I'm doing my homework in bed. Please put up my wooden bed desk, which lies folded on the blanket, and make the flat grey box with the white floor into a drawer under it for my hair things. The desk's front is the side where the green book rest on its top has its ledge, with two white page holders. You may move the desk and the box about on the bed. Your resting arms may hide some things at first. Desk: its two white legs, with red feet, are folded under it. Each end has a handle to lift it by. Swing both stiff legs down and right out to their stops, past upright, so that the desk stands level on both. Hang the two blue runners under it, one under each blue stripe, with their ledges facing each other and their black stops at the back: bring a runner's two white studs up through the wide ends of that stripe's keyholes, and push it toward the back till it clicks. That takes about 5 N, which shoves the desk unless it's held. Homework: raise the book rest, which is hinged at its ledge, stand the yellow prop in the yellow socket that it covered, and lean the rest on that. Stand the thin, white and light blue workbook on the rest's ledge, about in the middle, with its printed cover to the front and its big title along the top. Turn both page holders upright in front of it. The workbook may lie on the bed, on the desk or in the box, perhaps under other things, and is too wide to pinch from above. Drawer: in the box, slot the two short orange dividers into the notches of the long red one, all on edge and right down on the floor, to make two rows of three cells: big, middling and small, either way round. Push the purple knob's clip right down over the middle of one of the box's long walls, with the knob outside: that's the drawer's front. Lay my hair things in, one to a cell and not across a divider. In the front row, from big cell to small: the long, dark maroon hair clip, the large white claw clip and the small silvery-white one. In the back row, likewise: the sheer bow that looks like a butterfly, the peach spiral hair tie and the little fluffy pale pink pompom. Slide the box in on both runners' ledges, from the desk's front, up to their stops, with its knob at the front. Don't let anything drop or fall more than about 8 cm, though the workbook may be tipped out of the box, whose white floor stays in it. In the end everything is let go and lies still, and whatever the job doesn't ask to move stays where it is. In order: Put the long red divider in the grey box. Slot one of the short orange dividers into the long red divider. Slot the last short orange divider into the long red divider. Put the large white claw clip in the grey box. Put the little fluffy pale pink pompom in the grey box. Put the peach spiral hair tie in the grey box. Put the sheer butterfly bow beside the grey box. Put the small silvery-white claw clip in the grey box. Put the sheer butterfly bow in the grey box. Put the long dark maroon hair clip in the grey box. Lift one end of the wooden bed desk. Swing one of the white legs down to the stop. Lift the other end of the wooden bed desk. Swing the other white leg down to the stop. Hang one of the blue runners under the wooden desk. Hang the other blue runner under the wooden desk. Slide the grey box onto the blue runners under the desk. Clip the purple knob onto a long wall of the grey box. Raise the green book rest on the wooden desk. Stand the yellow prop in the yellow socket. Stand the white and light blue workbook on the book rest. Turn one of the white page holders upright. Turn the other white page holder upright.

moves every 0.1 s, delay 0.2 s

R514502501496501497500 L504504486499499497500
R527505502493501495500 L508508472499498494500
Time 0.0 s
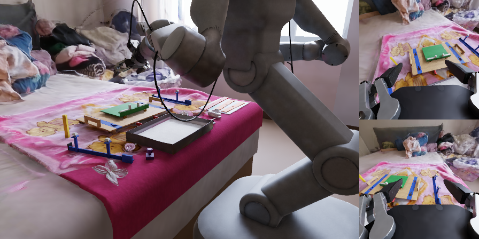C518 R508548615418529549551500586101e649521529 L443548538446559561575500566101e508511401

R534503504493501494500e526476507 L510509465498497494500e497455469
R521502503496501496500e521482512 L506506478498498496500e484460478
R521502502496501495500 L506506478497500496500
R528504501493501494500 L508507471498498495500
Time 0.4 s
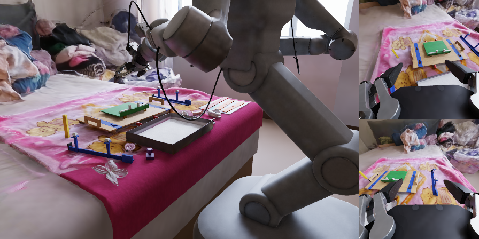C518 R519549617421539547553504585101e655515530 L447551528449564558572495569101e509501394

R534503504493502493500 L509509465498497494500
R521502503496501496500e514484505 L507506478499499496500e500467486
R520501503496501496500e515482508 L505506477499498496500e501466488
R528505502493501494500 L509509470497498494500
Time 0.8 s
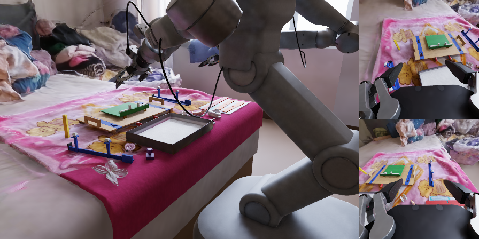C518 R529551617425549545555508583101e661508530 L449554517452568556570491571101e512488388

R534504504493501493500 L511510465497498493500
R521502503496501496500 L506505478499498496500
R521502504496501496500e514478510 L505506476499498496500
R528504502493501494500e519470514 L509508471499498494500e519473494
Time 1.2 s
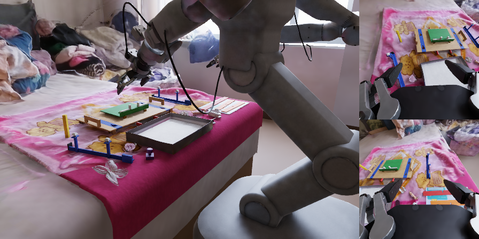C518 R540553618430558541557511582101e666501532 L453557506456573553567488573101e519477384

R536506504493501492500 L508511463497496493500e521469494
R522503503496501496500 L504507476497498496500
R522503504496502496500e513473513 L504507476498498496500
R528505502493502494500e516464518 L508508471499498494500
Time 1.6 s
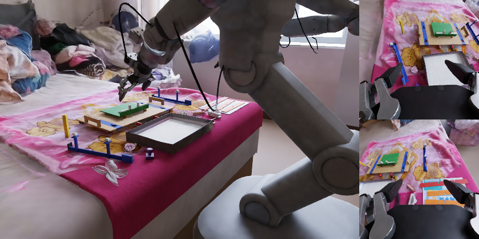C518 R550554619434566536559515580101e671491536 L456560496461577550564484575101e526469382

R532506503493501492500 L508510465498497494500e516474499
R523504503495500495500 L504507475498497496500e505477499
R519503503497501497500e508473513 L502504488498499498500
R519504502496501496500e509467517 L500501497
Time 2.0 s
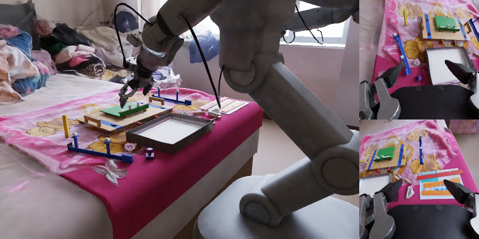C518 R560556620440574530561518577101e675481540 L459563485465581548561480577101e532462381

R519505501496500495500
R515503503497501497500
R511502502498501498500e504475513 Le493493499
R510502501498500498500e505469519 Le492493499
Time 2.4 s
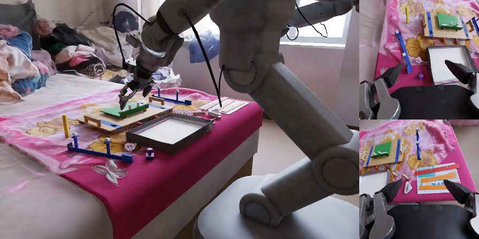C518 R566557620443578527563520575101e678472544 L459563485465581548561480577101e531460381

R511504499498499497500
R510502501498500498500
R508501501498501498500e501477514
R507501501e501472518
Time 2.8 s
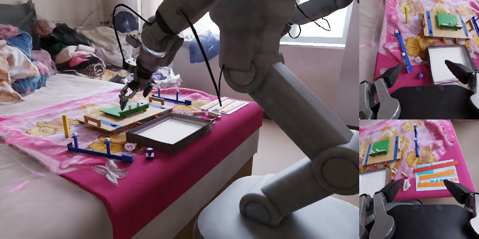C518 R569557620445580525563520575101e679464549 L459563485466581548561480577101e530459381

R505503499
R503502499
hold
hold
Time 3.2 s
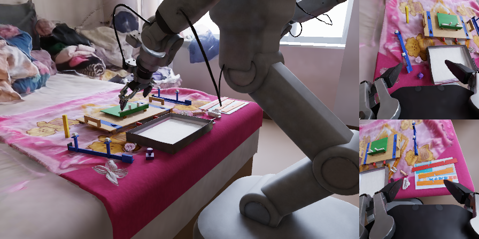C518 R571558621446581524564520574101e679459553 L459563485466581548561480577101e530459381

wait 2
R496505503501493497460
R492511506502485494460
R491513508503482493460
R493514509504483493477e491491548
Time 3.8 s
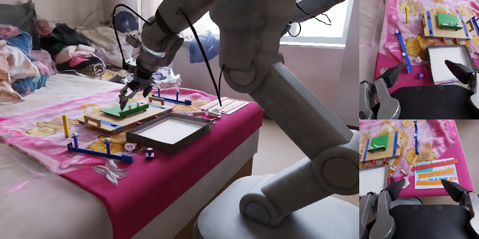C518 R569560621447583520556517581073e678458560 L459563485466581548561480577101e530459381

R492514508503483493489e488492546
R492515507503482493500
R492514509504483493500
R493514509503483493500
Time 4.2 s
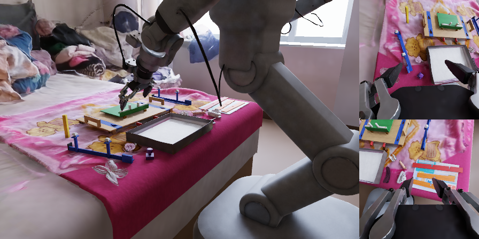C518 R565565624451587511534508594051e674456579 L459563485466581548561480577101e530459381

R492514508503483493500
R492514509504483493500
R492514508503482493500
R492514509503483493500e479507531
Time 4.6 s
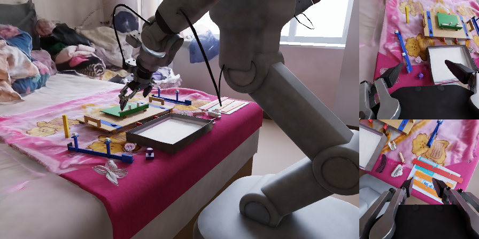C518 R561571627458591504509500600051e666456594 L459563485466581548561480577101e530459381

R492513510504483493500e479508529
R490513509503483493500
R490513509503483493500
R491513510504483493500
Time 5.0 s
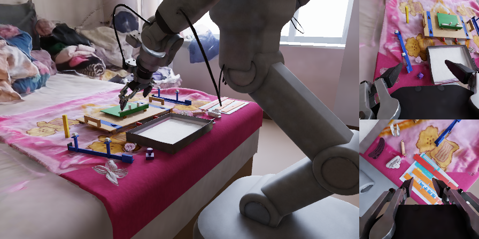C518 R558577629468595498483496598051e657458607 L459563485466581548561480577101e530459381

R491513509504483493500
R490513508503483493500
R490513508503483494500
R491514509503483494500
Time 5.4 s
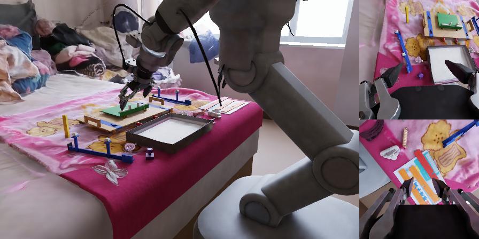C518 R554582632478598496457495590051e645459618 L459563485466581548561480577101e530459381

R493515509503483493500
R492514509504483493500e461495522
R495508505502491496500e475494513
R497506507502492496500
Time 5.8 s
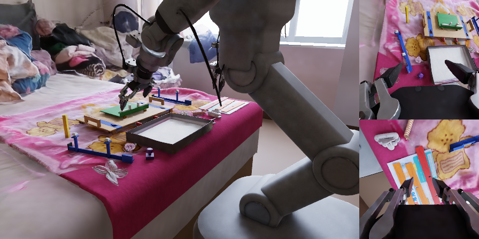C518 R550588635488599496435496576051e633459626 L459563485466581548561480577101e530459381

R496508507502489495500
R493508505502489496500
R498505503502494498500
R500505502501495497500
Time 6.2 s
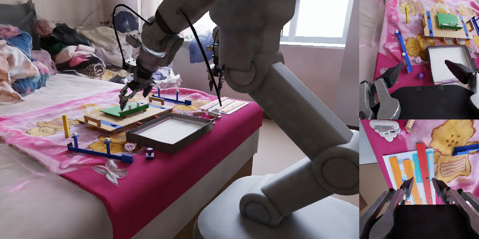C518 R547590637494600497425497566051e623458631 L459563485466581548561480577101e530459381

R498506502501494497500
R496506504502493497500
R498506504501493497500
R497505503501493497500
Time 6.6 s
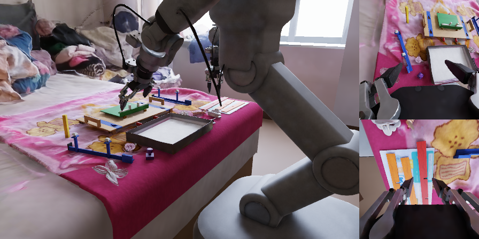C518 R547592638498600499420499560051e617458633 L459563485466581548561480577101e530459381

R499503503501496498500
hold
R502501501
hold
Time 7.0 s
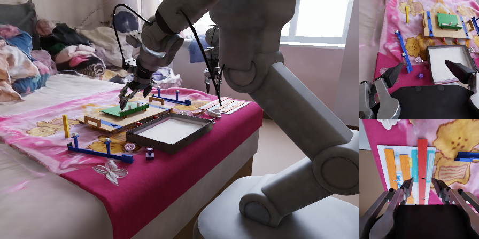C518 R545593639500600500416500555051e613459634 L459563485466581548561480577101e530459381

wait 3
R500513500
R500523499
R502524498
R502518500
R501514500e486500503
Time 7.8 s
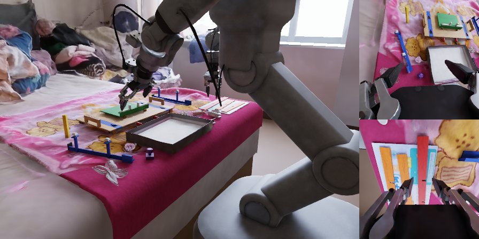C518 R546600639500600500416500554051e610460635 L459563485466581548561480577101e530459381

R500512500e485498503
R501510502
R500506502
R500506500
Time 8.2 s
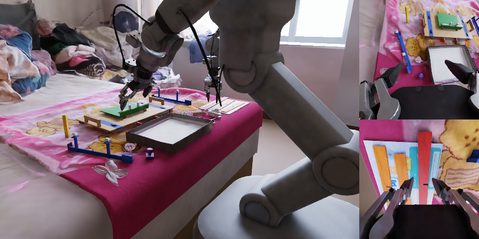C518 R546605639500600500416500555051e605461635 L459563485466581548561480577101e530459381

R500507500
R500507500e488497502
R499507500e487496502
R500504502
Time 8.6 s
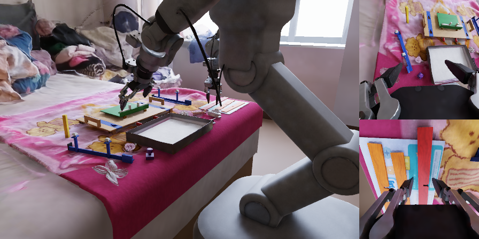C518 R546608639500600499416500555051e603462636 L459563485466581548561480577101e530459381

R499502502
R499502502
R499502502
R499502502
R499502502
R499502502
R499502502
R499502502
R499502502
R499502502
R499502502
R499502502
R499502502
R499502502
R499502502
R499502502501499500464
R499502502501499500464
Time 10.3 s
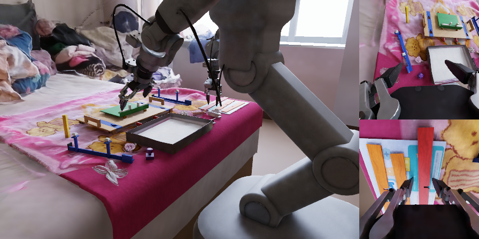C518 R546609638501600499416501555051e601461636 L459563485466581548561480577101e530459381

R499501502501500501472
R499501502501500501487
R499500502501500501487e496499500
R499500502501500501487e495499501
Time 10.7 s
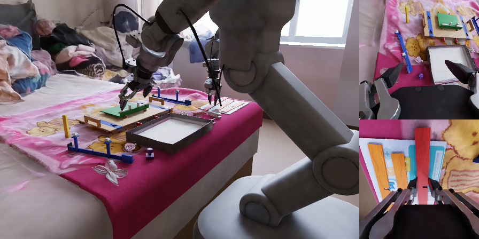C518 R546609638501600499416501554029e601461636 L459563485466581548561480577101e530459381

R499501502
R499501502
R499501502
R499501502
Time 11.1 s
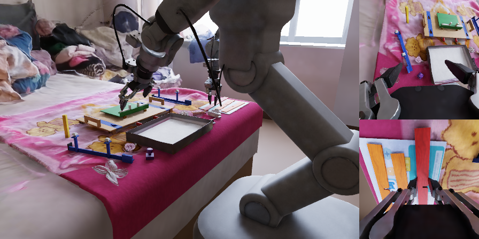C518 R546608638500600499416501554029e601460636 L459563485466581548561480577101e529459381

R499501502
R499501502
R499501502
R499501502
R499501502
R499501502
R499501502
R499501502
R499501502
R499488502 L500502515505504503460
R498476501 L501504530510508507460
R496477500501500501490 L503506525508506505460
R488479493503496506490 L504508525507507504460
R484477486505494510490 L502506533508509506463
